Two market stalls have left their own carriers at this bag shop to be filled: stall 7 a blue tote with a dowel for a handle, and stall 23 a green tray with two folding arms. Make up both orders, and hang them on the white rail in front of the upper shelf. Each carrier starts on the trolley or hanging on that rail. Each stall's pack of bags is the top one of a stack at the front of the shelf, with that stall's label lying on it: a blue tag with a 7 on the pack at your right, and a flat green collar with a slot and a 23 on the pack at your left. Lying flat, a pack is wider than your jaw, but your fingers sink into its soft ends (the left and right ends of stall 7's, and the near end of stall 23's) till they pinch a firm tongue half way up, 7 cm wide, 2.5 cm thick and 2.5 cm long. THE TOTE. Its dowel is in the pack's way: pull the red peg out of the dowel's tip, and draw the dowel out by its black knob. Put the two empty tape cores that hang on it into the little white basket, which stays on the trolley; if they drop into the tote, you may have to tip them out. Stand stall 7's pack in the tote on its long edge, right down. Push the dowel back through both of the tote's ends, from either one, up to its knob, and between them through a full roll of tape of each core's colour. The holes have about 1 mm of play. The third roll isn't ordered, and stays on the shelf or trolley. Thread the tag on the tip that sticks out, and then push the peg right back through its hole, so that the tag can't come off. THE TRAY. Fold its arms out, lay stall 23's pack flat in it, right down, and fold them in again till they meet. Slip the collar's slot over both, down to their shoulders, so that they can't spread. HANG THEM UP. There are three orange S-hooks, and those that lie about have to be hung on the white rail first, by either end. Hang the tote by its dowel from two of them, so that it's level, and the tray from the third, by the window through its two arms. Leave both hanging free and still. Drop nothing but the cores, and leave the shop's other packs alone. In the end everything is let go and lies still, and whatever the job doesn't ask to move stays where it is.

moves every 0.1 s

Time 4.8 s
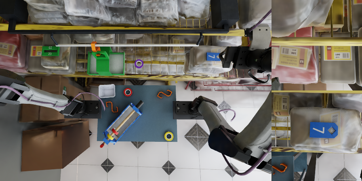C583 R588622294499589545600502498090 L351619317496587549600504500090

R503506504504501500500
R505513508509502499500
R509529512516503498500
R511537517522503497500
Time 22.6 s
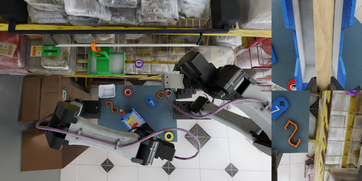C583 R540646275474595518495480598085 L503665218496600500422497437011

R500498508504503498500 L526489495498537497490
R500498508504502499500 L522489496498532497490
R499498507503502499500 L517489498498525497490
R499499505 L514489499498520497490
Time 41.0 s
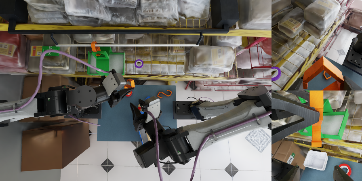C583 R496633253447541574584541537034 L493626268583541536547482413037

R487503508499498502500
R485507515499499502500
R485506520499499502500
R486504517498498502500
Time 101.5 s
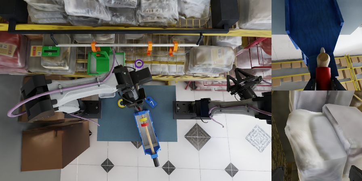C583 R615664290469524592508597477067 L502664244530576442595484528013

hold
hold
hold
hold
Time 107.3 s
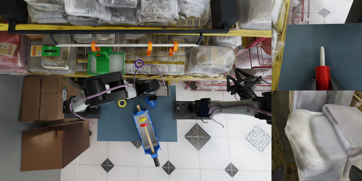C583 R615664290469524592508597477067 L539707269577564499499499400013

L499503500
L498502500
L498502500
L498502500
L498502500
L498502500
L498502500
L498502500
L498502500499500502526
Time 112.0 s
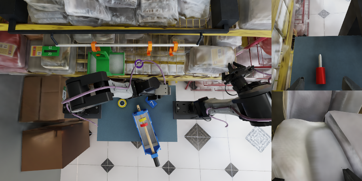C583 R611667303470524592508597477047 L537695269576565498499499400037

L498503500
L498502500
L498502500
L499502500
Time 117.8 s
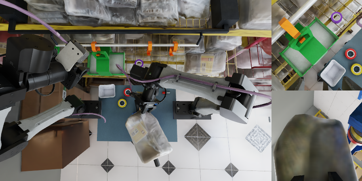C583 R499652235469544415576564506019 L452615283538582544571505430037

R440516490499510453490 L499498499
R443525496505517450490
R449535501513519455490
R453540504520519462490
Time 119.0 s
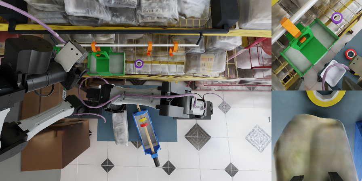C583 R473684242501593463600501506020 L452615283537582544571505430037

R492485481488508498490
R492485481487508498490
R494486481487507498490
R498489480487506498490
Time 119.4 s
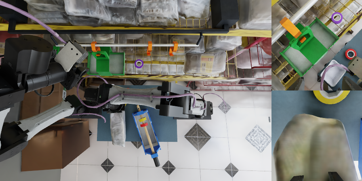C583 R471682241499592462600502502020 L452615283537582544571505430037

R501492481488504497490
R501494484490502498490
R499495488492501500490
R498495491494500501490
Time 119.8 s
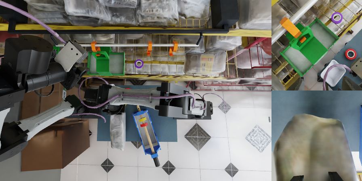C583 R471681238501590456600499499020 L452615283537582544571505430037

R498496495496500502490
R499497497
R499498499
hold
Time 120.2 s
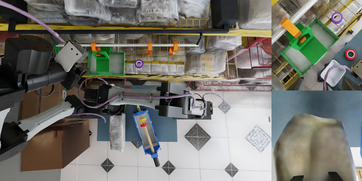C583 R471680237500588453600499499020 L452615283537582544571505430037

hold
hold
hold
hold
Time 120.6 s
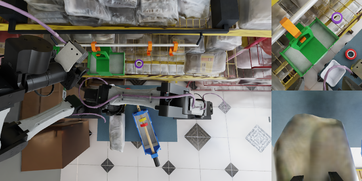C583 R471680237499588453600500499020 L452615283537582544571505430037

hold
hold
R501498501
R500498501
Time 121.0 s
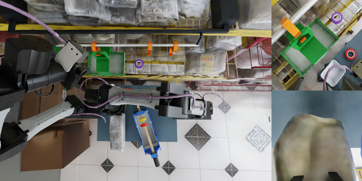C583 R471681237500588453600499499020 L452615283537582544571505430037

R500497501
R499497501
R499505501
R498513501
R499520501
R498524501
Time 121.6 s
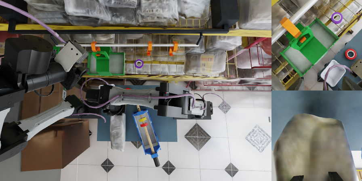C583 R471684237499588453600500499020 L452615283537582544571505430037

R498525501
R497526501
R498527501
R500527501
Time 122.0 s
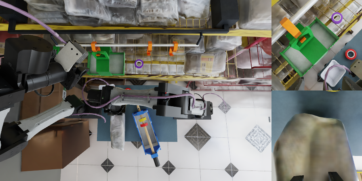C583 R471687237497588453600503499020 L452614283538582544571505430037

R501525501500500497490
R502522501500500496490
R502519501500500496490
R502518500500500496490
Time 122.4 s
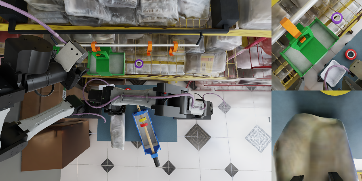C583 R471688237497588453600503499020 L452614283538582544571505430037

R502517500500500496490
R502517501500500496490
R502514501500500497490
R500507501
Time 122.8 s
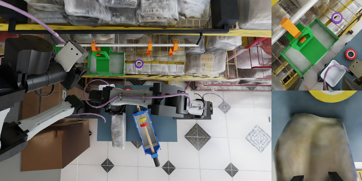C583 R471692237499588453600500499019 L452614283538582544571505430037

R499503501
R499503501
R499503501
R499503501
R499503501
R499503501
R499502501
R499502501
R499502501
R500502501
R500502501501500500527
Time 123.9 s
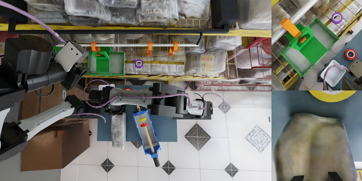C583 R471692237499588452600500499021 L452614283538582544571505430037

R500502501501500500527
R500502501501500500523
R502501502
R503499502
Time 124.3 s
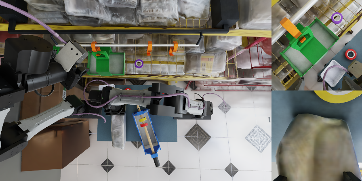C583 R470693236498588452600501499045 L452614283538582544571505430037

R504499502
R504499502
R504499502
R503499502
R503499501
R502499501
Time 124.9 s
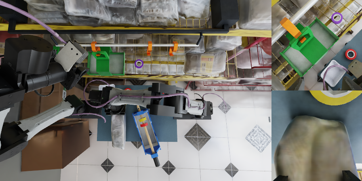C583 R471693237499588453600500499045 L452614283538582544571505430037

R501498500
R501498500
hold
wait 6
R501489505
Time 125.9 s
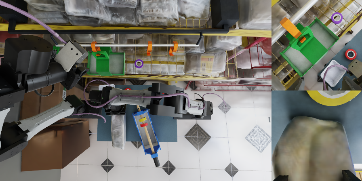C583 R471693237500588453600499499045 L452614283538581544571505430037

R502480510500500499500
R501467515
R498457521
R498454523501499502500
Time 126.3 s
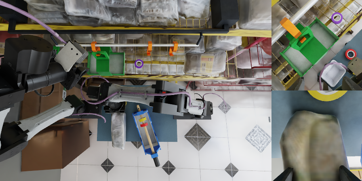C583 R471685241500588453600499499045 L452614283538581544571505430037

R503457522501498502500
R515462516504494502500
R526465512507491502500
R540458512511487504500
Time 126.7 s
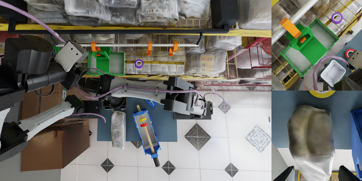C583 R475673245499590457600502503045 L452614283538581544571505430037

R551452514513484506500
R556446518515483508500
R555445521515483510500
R554447524517484512500 L507505494498508503500
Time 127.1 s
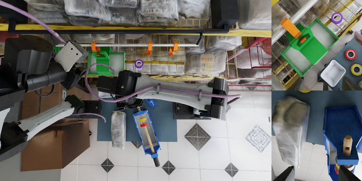C583 R491653249494595469597513519045 L452614283538582544571505429037

R555450524518485513500 L514510487496515506500
R555451523520486516500 L527519475492529513500
R553450523522486518500 L536527466489539518500
R552450524525488520500 L542533457489547522500
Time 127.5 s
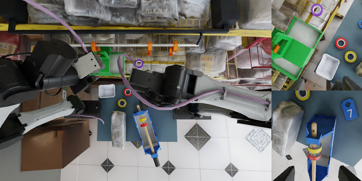C583 R510635254476596487590527535045 L462620276538589526544507411037

R550450524527489521500 L543535453490551524500
R545456523528492521500 L542534449493552523500
R540459522527494520500 L541534448495552523500
R528470519522496515500 L539532447499551521500
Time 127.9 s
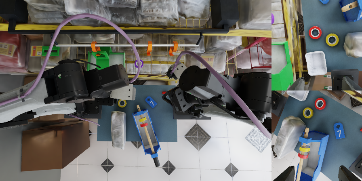C583 R528618259452587509579538549045 L479632259520598502487505401037

R517478516518498511500 L538532447501550520500
R503489512512498505500 L537533448504548518500
R494496510507499502500 L536533450506547517500
R490498509504500500500 L536534451509546514500
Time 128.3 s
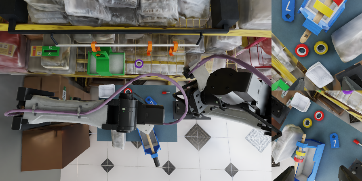C583 R533614260446583517575537554045 L494644240501600499438500422037

R490498508503500501500 L535534453510545512500
R489497508 L531532457511540509500
R490497507 L528529461511537507500
R490497506 L520521473509528505500
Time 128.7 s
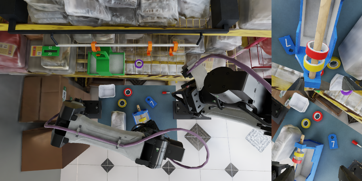C583 R532615261447583518576536555045 L506655222496599509411500455037

R492496505502500503500 L513515482508521504500
R495496503 L503508496506512504500
R497497502 L498503503505506504500
L495502507504502504500
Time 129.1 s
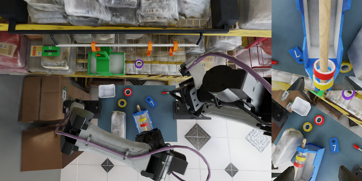C583 R531614262446582519575537555045 L510657218498599514405503468037

L494502507503501504500
L493503507503500505500
L492503506502500505500
L492503505502500505500
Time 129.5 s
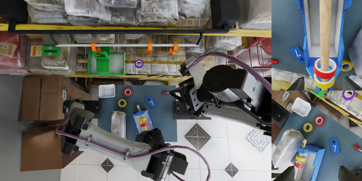C583 R530614262445581520575537555045 L510658218497599515405502469037

L493502504502500504500
L495501504501500503500
L497500503
L499500502
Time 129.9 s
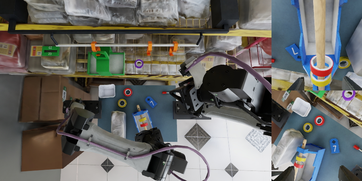C583 R530614262445581520575537555045 L508658219495599516405500469037

hold
hold
hold
hold
L501508500500499499488
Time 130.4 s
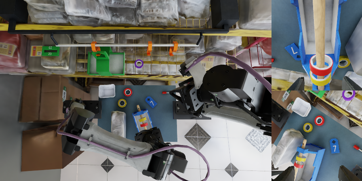C583 R530614262445581520575537555045 L508658219494599516405499469035

L502515501501499499488
L502521502501499499493
L503521502
L505519501500499497500
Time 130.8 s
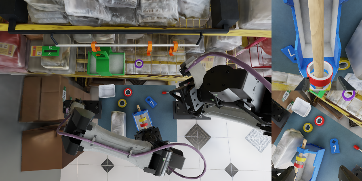C583 R530614262445581520575537555045 L507664220492598517405498469027

L505517500500499496500
L505516500500500496500
L504514500500500497500
L504510502499500497500
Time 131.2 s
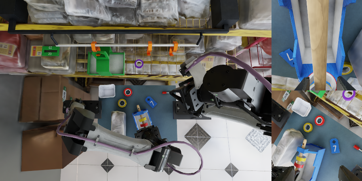C583 R530614262445581519575537555045 L508669220493598518405499469027

L503507504499500497500
L500504510
L498501513
L497497515499500497500
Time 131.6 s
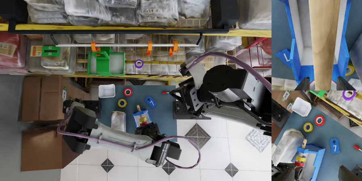C583 R530614262445581519575537556045 L507672224491598518405497468027

L497492515499500495500
L498489513499501495500
L498490512499501495500
L498492511499501495500
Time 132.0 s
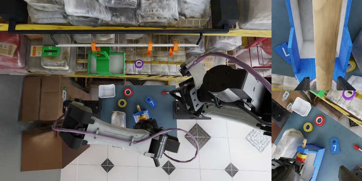C583 R530614262445582519575537555045 L506672228491598517405497468027

L497493511500501496500
L499492507500501496500
L501492504500501495500
L500492503500500496500
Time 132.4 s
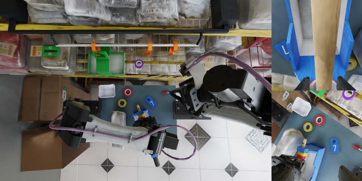C583 R531614262445582519575537555045 L505672230492598517405497468027

L500492503500500496500
L500492503500500496500
L500492503500500496500
L500493503
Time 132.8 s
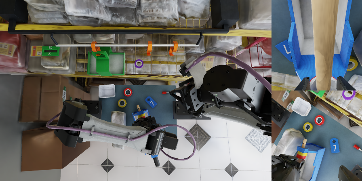C583 R531614262445582519575537555045 L505671230494598516405500468027

L500496503
hold
L500502501
hold
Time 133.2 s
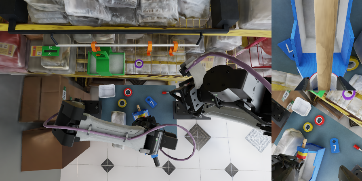C583 R531614262445582519575537555045 L505670230496599516405501468027

hold
R501501492503489498500 L500501501501500501526
R503502484506478496500 L500501500501500501526
R504504469509461494500 L499501499500500501514
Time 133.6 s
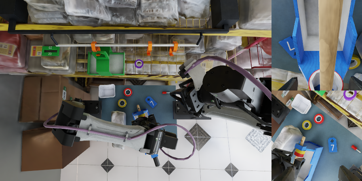C583 R531614260446582517570533564045 L506670231496598518405502468051

R505505457511448493500 L499501496
R506505449512439495500 L499502496
R508505447513435497500 L499502497
R509503447513433501500 L498504500
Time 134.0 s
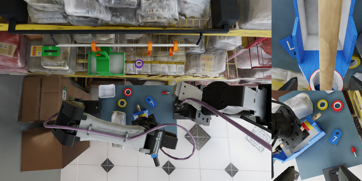C583 R532616246446584495523521595045 L505670232496598518405502468051

R509502447512433504500 L497506503
R510500447511433507500 L497507506
R512499447510432509500 L499506506
R513500446508432510500 L500504505
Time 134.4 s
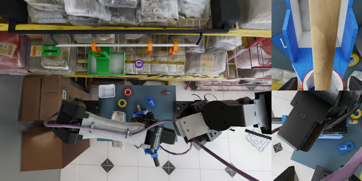C583 R535615230453583470457508590045 L503673235492598519405499468051

R514501447506432510500 L501503505498501497500
R515505446504431509500 L503500502498501497500
R516508445503430508500 L505498499498501496500
R518515444500431505500 L505497496498501497500
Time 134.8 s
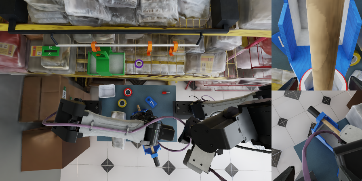C583 R539617214475583450409498542045 L503674237492598519405499468051

R519521444498433503500 L504497496498500497500
R517532447497441499500 L504497496498500497500
R514539450497448497500 L504497496498500497500
R501551455501459498500 L503497496498500498500
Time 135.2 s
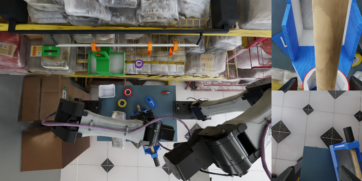C583 R542629199510585448401502484045 L503673236494598518405500468051

R491558460503468500500 L502498497
R477566468508481503500 L501499497
R466570476514492505500 L501499498
R458564479517499509500 L501499498
